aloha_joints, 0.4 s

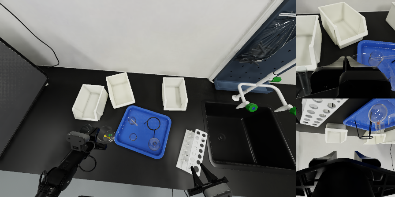R joints 14 40 -28 16 20 -16, 237 -230 219, 86 29 -42, -32 95 0, 39. L joints -9 72 -46 4 15 -6, 364 255 210, 86 -13 -50, -14 -99 3, 2. Camera 280 -5 776, 45 2 -89, 7 -100 1
[-0.149, 1.256, -0.796, 0.062, 0.254, -0.110, 0.03, 0.240, 0.706, -0.480, 0.280, 0.356, -0.287, 0.46]

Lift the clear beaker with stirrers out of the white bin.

[-0.162, 1.077, -0.533, 0.074, 0.159, -0.121, 0.00, 0.240, 0.706, -0.480, 0.280, 0.356, -0.287, 0.46]
